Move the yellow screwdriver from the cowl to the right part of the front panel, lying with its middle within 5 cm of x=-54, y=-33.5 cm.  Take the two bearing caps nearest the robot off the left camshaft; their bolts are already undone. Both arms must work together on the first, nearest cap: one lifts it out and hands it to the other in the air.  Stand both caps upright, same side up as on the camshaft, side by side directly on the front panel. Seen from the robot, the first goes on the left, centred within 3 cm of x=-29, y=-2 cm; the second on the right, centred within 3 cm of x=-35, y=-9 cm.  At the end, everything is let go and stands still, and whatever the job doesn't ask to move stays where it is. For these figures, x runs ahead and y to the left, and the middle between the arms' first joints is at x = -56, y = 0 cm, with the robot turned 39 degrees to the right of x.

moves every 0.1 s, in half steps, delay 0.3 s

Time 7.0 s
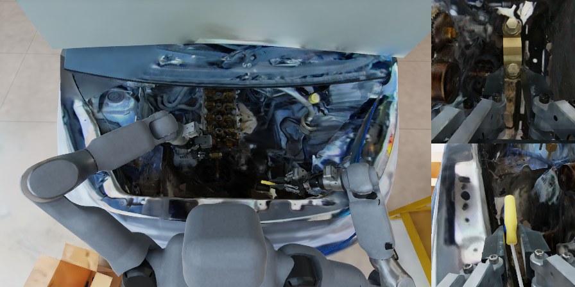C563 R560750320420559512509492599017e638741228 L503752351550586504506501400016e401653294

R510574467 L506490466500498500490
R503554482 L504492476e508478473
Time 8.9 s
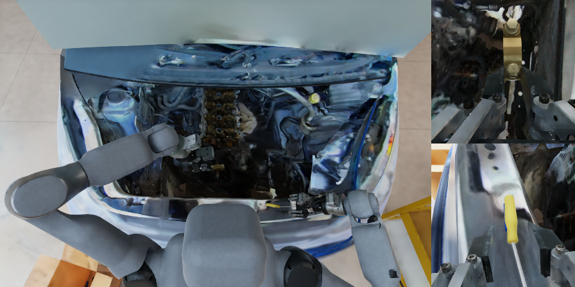C563 R564766310420560510509495599035e634732211 L504749341550586504507500400016e401649286

R428454561499488490500
R415466568499486490500
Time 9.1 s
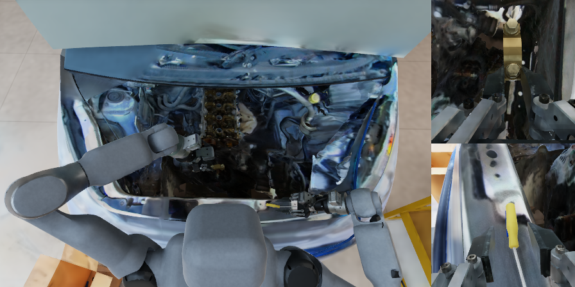C563 R562760312420559510509495599035e637729216 L504749341550586504507500400016e401649286

R407472569497484490500
R407474571497484490500
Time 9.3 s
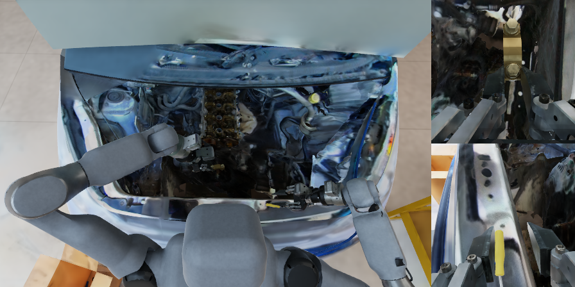C563 R553754320422562506504495600035e644721230 L504749341550586504507500400016e401649286

R407474571499484490500
R407474573499486490500
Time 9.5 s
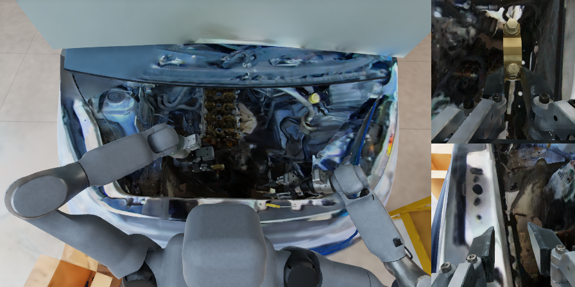C563 R546752325423563503500496600035e646715242 L504749341550586504507500400016e401649286

R413474571497486490500
R419476566497488492500
